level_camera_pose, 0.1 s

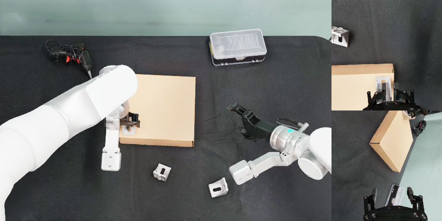R 180 971 441, -56 59 58, -41 -81 42, 70. L -113 1020 448, 0 99 11, -100 0 4, 19. Camera 1088, 0 90 43, 100 0 0
R545743360444559558459419542070 L472755362500599511400500504019

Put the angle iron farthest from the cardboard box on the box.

L472752362500599511400500504019
